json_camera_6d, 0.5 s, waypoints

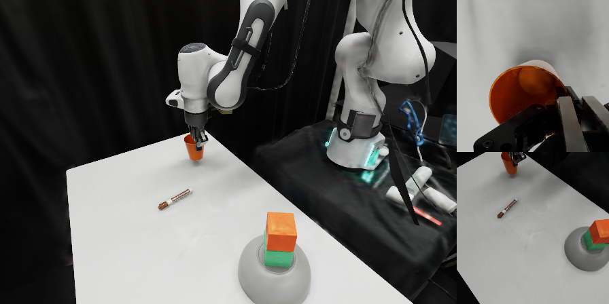R -109 -19 840, -4 74 67, 47 61 -64, 4. Camera 554, -2 -83 -56
{"arm": {"position": [-0.109, -0.019, 0.840], "rotation": [0.881, -0.292, 0.373, 0.472, 0.606, -0.641], "gripper": 0.004}}

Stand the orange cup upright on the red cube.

{"arm": {"position": [-0.016, -0.052, 0.642], "rotation": [0.430, -0.519, 0.739, 0.896, 0.348, -0.278], "gripper": 0.000}}
